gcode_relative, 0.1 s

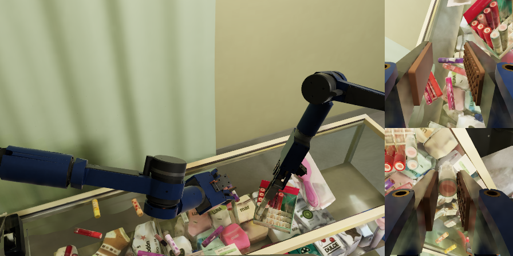R 486 -178 187, -16 33 -93, -93 27 26, 16. L 495 -61 212, 66 -47 -59, -75 -49 -46, 27. Camera -120 30 936, 76 0 -65, -1 -100 -2

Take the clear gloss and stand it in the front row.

T1 G91 G1 X3.4 Y-7.3 Z-2.5 A-4.6 B-1.8 C0.1 S9.3
T2 G91 G1 X0.0 Y0.0 Z0.0 A0.0 B0.0 C0.0 S28.0
